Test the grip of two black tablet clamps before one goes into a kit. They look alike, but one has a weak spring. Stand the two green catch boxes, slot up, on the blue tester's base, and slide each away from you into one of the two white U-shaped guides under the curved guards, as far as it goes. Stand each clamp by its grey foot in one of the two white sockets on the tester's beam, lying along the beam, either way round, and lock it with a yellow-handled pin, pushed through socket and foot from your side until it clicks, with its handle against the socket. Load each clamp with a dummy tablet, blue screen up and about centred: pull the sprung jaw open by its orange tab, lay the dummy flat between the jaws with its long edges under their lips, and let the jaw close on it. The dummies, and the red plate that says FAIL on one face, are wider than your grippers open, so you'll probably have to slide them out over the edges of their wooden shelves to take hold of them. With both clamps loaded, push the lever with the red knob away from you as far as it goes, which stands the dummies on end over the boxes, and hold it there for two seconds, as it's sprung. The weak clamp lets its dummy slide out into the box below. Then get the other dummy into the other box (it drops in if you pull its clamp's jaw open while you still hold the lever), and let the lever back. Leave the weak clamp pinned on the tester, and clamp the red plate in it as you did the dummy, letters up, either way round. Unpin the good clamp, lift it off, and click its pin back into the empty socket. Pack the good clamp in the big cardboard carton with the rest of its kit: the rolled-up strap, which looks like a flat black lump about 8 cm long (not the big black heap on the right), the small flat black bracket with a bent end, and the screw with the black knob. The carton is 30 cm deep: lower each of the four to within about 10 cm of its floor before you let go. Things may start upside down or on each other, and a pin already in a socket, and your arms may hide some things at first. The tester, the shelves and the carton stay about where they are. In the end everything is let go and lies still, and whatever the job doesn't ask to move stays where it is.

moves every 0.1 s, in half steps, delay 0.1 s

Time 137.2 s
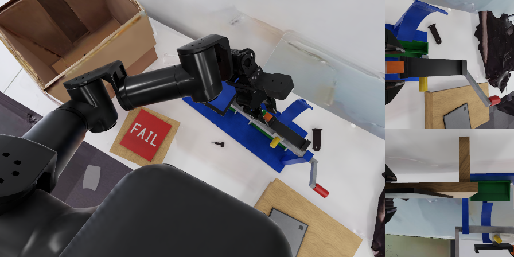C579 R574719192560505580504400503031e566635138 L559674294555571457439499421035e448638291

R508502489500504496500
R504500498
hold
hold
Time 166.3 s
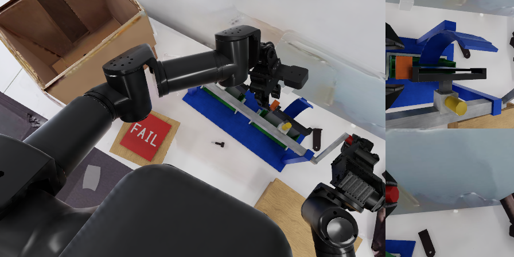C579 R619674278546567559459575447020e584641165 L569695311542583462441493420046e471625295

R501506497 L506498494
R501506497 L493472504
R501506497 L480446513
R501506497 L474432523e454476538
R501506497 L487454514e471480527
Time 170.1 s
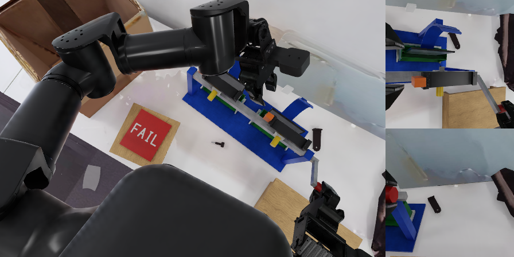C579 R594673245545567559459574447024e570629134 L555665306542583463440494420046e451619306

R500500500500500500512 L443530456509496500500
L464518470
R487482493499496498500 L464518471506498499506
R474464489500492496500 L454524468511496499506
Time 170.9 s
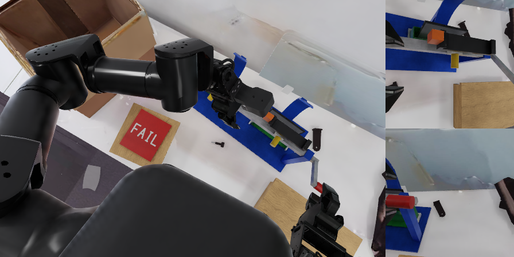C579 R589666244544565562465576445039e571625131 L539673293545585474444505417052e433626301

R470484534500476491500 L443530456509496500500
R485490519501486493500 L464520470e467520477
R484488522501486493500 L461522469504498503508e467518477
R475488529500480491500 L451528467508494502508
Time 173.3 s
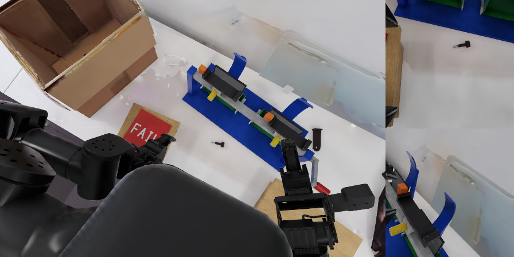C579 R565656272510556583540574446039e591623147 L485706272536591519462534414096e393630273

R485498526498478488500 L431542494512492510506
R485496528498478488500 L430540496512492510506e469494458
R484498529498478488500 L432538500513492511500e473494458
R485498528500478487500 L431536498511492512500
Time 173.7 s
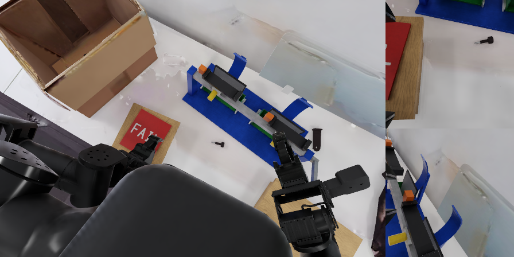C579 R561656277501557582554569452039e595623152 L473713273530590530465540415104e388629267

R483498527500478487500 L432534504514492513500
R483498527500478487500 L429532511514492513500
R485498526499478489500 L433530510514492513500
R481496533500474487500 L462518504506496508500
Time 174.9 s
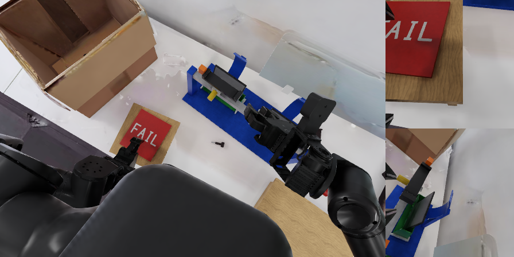C579 R544656297470563572590543500039e601629184 L457721275518589543466546418106e384629259

R471494543502466483500
R471494543504466482500
R471494543504468482500
R471494543504468482500
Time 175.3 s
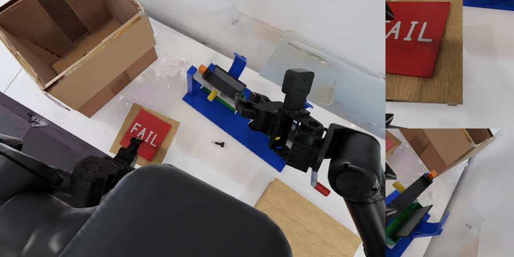C579 R538656305461566564592531524039e600627200 L457721275518589543466546418106e384629259

R471494543504466482500
R470494541504466482500
R470494541505468484500 Le497502486
R470496541505466484500 Le497502486
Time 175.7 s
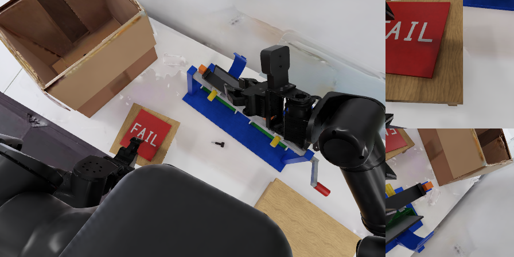C579 R531655313454569555586520547039e598622216 L457721275518589543466547418106e384628258

R469498539506466481500 L497504495
R472496537505470484500 L501502497
R477496530504476486500
R485498526502482487500
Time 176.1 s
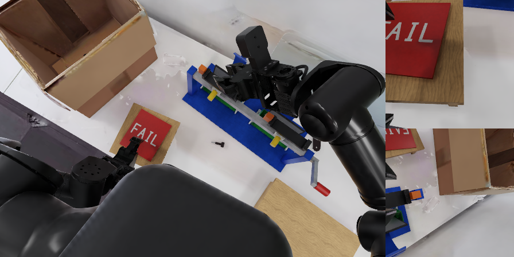C579 R524655320449573546574509567039e595615228 L456721275518589543466546418106e383628257

R490500515501488493500
R493498513502490495500
R496500514502490495500e491492516
R491498514502490495500e491494516 Le498500488
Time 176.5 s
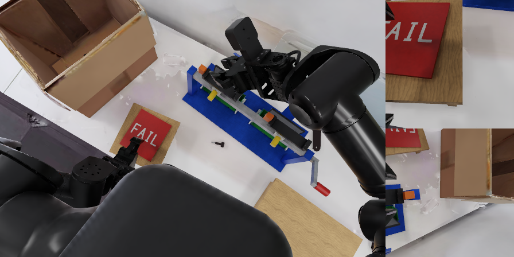C579 R522655323449575542567504574039e594611233 L457721275518589543466546418106e383629257

R492500511502492495500 Le497500486
R494500510502494495500 L498502496
R494500510501494497500
R494498510501492497500
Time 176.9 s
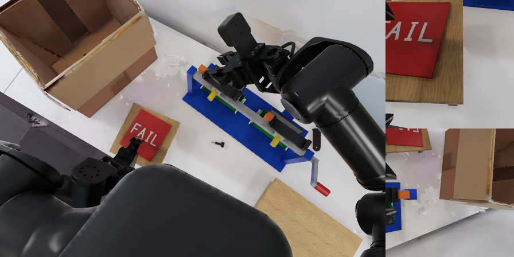C579 R519655325449576540563501578039e592609236 L456721275518589543466546418106e383629255

R498500508503494496500
R498498505
R501500502
hold
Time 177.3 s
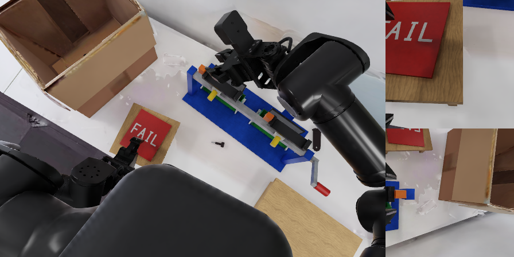C579 R519655326449576539560500580039e591608237 L457721275518589543466546418106e383629255

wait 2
L501514506
L501530511
L499536516
L500534521
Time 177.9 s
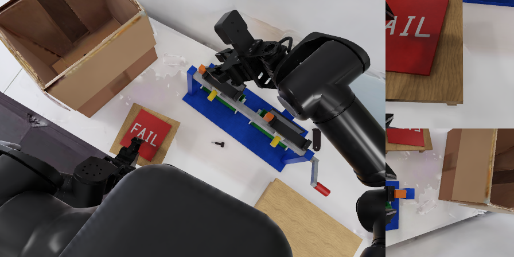C579 R519655326449576539560500580039e591608237 L457725275518589542466546418106e383630255

L500520513502500499486
L499508507502500499486
L499504498500498500479
L497502495498498501487
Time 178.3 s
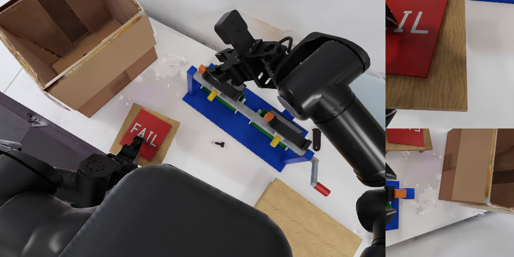C579 R519655326449576539560500580039e591608237 L457728278519588543466547419093e384631254

L487502475498500501492
L474504455496500502495
L465506439
L465508437e483486464
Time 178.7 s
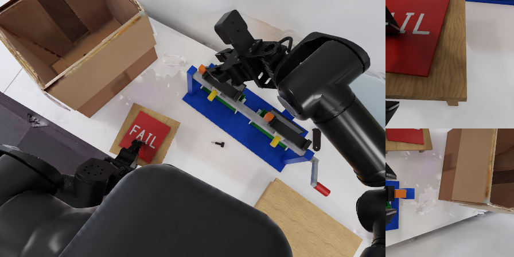C579 R519655326449576539560500580039e591608237 L455727273519587545467549419085e383630251

L463508438e482484462
L462508436
L462508436
L465508439
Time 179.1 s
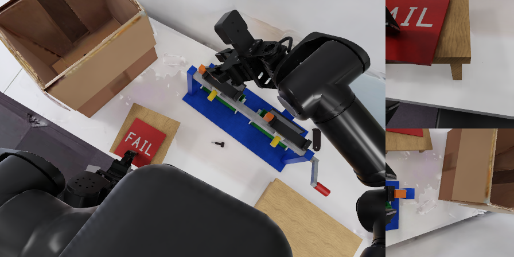C579 R519655326449576539560500580039e591608237 L450727265519587545467549419085e380627246

L475508457
L483498473495500503507
L488486481496500502507
L494484492512500496496
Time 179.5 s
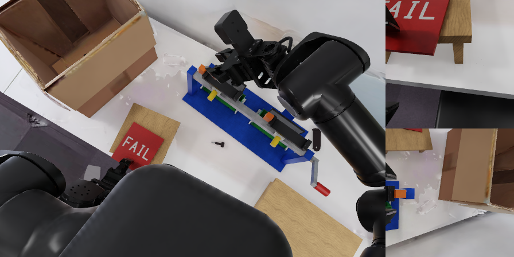C579 R519655326449576539560500580039e591608237 L446727258519588543467547418088e378625243

L500488504528500490495
L497496499530500489489
L496496502532500488492
L497496504532500488487
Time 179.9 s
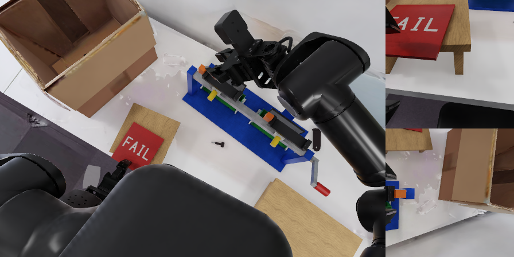C579 R519655326449576539560500580039e591608237 L447724260526576560471565430082e378625237

L495498503530500489491
L497496504532500488487
L498496505532500488491
L498498505532500488486
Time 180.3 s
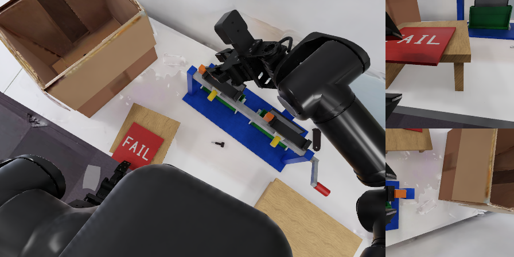C579 R519655326449576539560500580039e591608237 L448722261533556576479583448067e380627229

L498498508532500488490
L499500507532498488485
L500498509532498488489e533528464
L500498509532500488484
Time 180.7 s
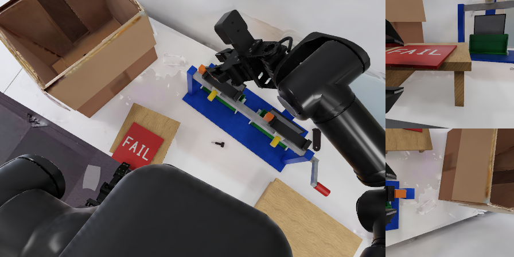C579 R519655326449576539560500580039e591608237 L448720262538529588490596473048e386632222

L495498507533500489489
L499498507535500488484
L502500508534500487489
L500502509519500492493
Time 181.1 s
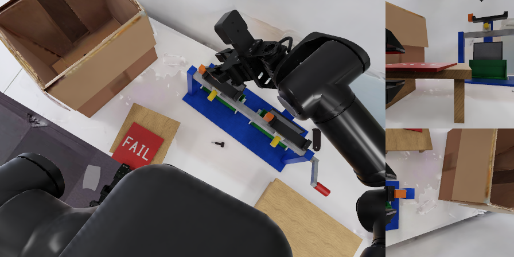C579 R519655326449576539560500580039e591608237 L448719262539506592499600494032e393637218

L499504507e512506489
Le505500488
L496502500
hold
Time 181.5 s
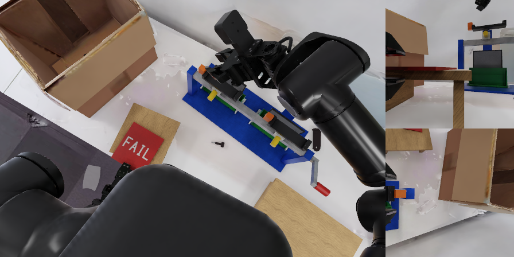C579 R519655326449576539560500580039e591608237 L448719263539500592501600499028e396640217

hold
hold
L502500504
L501500506
L500498504500500500472
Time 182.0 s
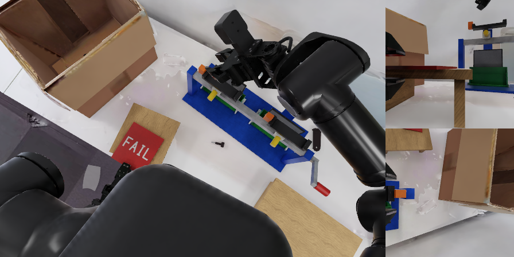C579 R519655326449576539560500580039e591608237 L448719263539501592501600499028e396640217

L502498504501500502471e502498492
L501500502501500502483e504500491
hold
hold
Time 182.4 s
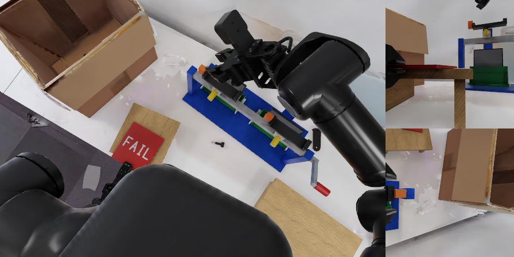C579 R519655326449576539560500580039e591608237 L448719264539501592500600499004e396639216

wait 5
L506452503502500499496
L512406505504502500496
L540402520514510501496
L570420533521518505496
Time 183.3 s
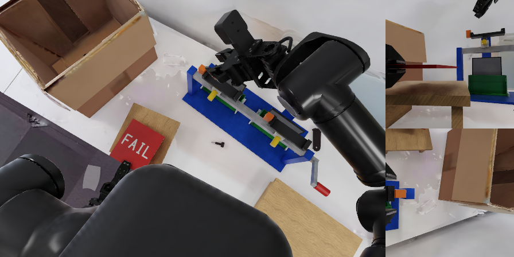C579 R519655326449576539560500580039e591608237 L451708265541498591499600502004e391635215

L586428543522520504496e499506519
L587430545524520503496e502512521
L584434548522518504496
L589434548520518503496
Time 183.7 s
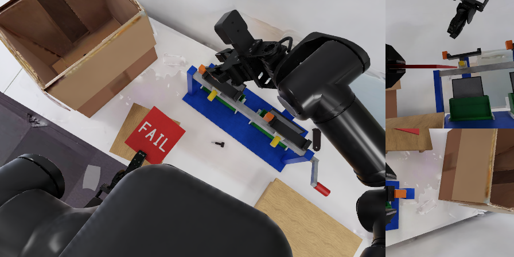C579 R519655326449576539560500580039e591608237 L468694273554487583496598518004e390635219

L576444541514512501496
L563456534509508500496
L559462530507506501496
L539472522506504499496
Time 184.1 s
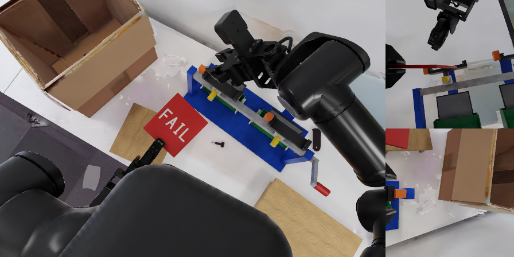C579 R519655326449576539560500580039e591608237 L483684280561481577496596527004e391638226

L539474522
L551472527500502500496
L561462533
L540472524
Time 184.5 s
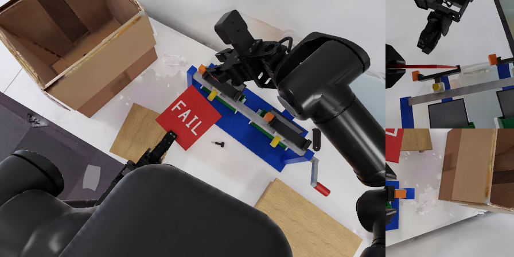C579 R519655326449576539560500580039e591608237 L492679285563481575496596528004e394641229

L542474523498500496496
L553476531493498499496
L563466534494496497496
L543476522495498496496
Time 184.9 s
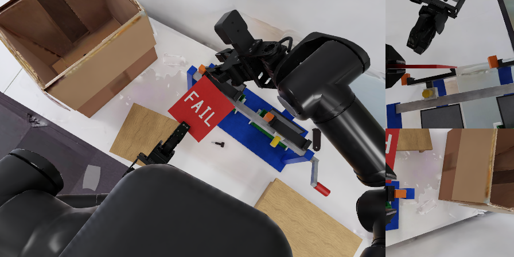C579 R519655326449576539560500580039e591608237 L502675291562484577495597524004e399645231

L544480524490494494496
L553486531482490496496
L555476532486490494496
L537482523491494496496
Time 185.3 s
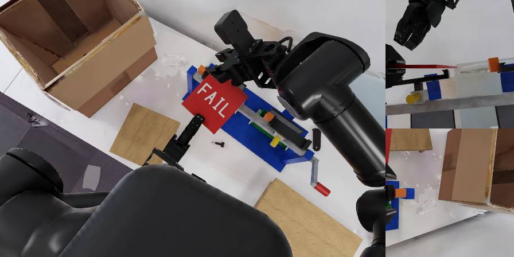C579 R519655326449576539560500580039e591608237 L512673296558490581496599514004e406650231

L531486520491494496496
L528488519489494497496
L526486515491494496496
L520488512494494497496e527510495
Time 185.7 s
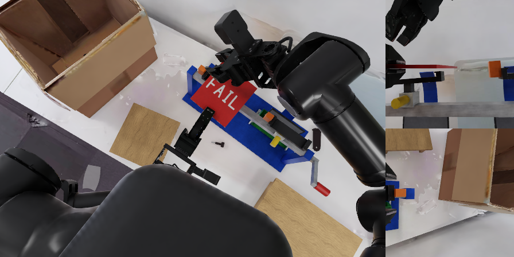C579 R519655326449576539560500580039e591608237 L518671300554496584498600506004e413653231

L517492511496496497496
L513494511496496497496
L510494511495496498496
L510494511
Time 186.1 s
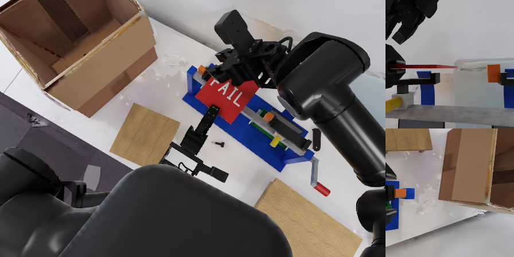C579 R519655326449576539560500580039e591608237 L522671302552499585499600502004e418654230

L510492511497496499496
L512494510
L507494505e507504514
L502496504e500502513
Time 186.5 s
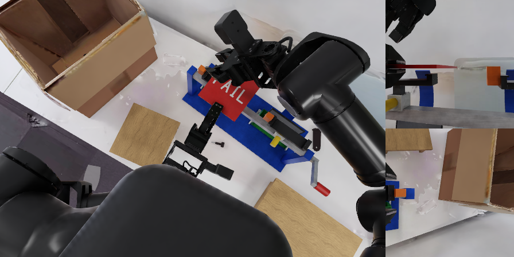C579 R519655326449576539560500580039e591608237 L524670303550501587499600499004e420655230

hold
hold
hold
R490526507
R482550514
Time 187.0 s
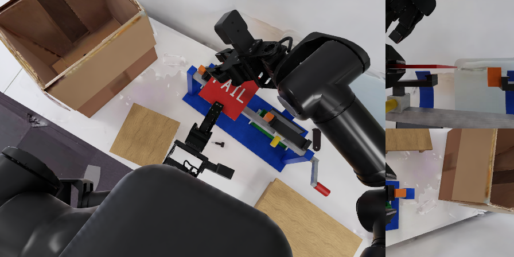C579 R519655327449576539560499580039e591608238 L524670304550501587499600500004e421655231

R477568512
R475566513
R477558512
R476550510
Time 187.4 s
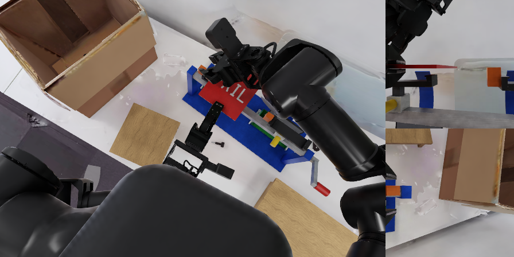C579 R514666330449576540560499580039e586612240 L524670304550501587499600500004e421655232

R479540511
R479534511
R488520507
R496508500
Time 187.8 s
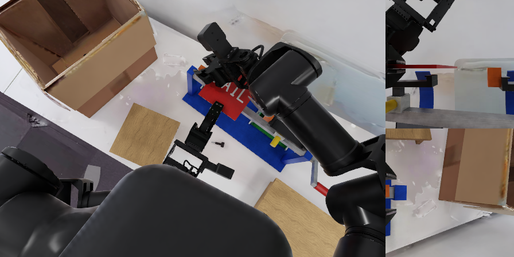C579 R511674333449576539560499580039e581615242 L524669304550501587499600500004e421655232

R499502498497500499469
R497502499498498501469
R498500501500498500480
R501500502500500500493
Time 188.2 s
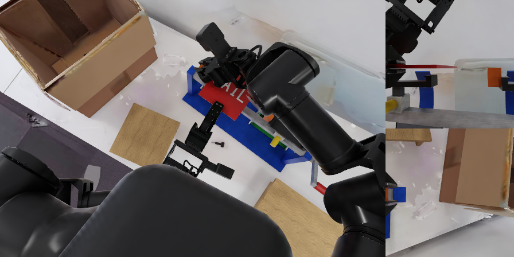C579 R510674333448577538560500580016e581615242 L524669304550501587499600500004e421655232

R502500499500500500493
R500500500500500500493
R490502507
R481502515
R485502510
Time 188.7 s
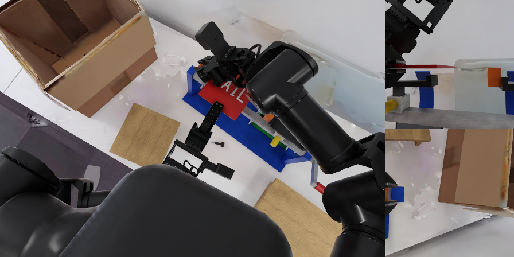C579 R509674334448576538560501580016e580615243 L524669304550501587499600500004e421655232

R487502509
R486502512
R486504512
R492504506
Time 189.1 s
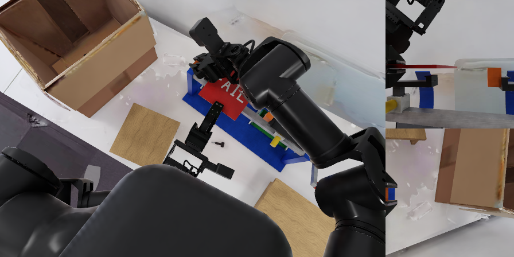C579 R506674336448576538559501580016e576615245 L524669304550501587499600500004e421655232

R496504505
R494504506
R492504506
R492504506
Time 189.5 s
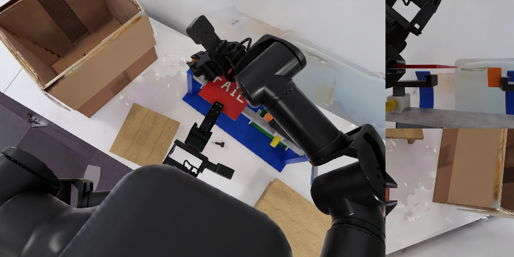C579 R504674338448576538559501580016e574615246 L524669304550501587499600500004e421655232

R492504506
R494502506
R495500503
R496496502
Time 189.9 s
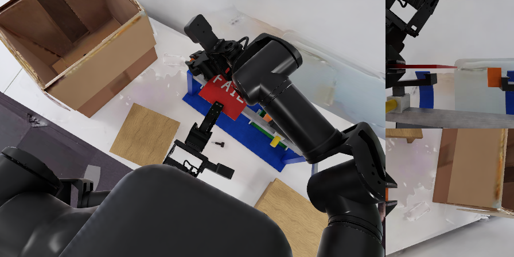C579 R503675338448577538560501580016e573615247 L524669304550501587499600500004e420655232

R496496502
R496496502
R496496502
R496496502
R496496502
R496498502
R496498502
R496498502
R496496502
R498496501
R496498502
R496498502 L483504511497500495496
R498496501 L467506522494500494496
R498496501 L459506529497500495496
R496496502 L464506526497500495496
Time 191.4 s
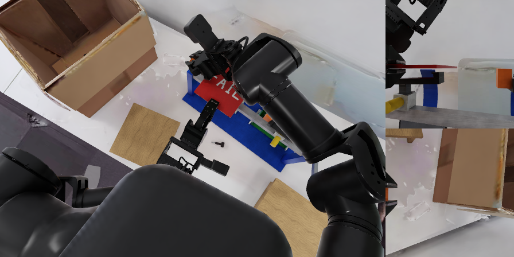C579 R503675339449577538560501580016e572615247 L520670307550501586503600497004e417654233

R496496502 L470508520
R498496501 L476506515
R498496501 L489504508
R496496500 L496500502
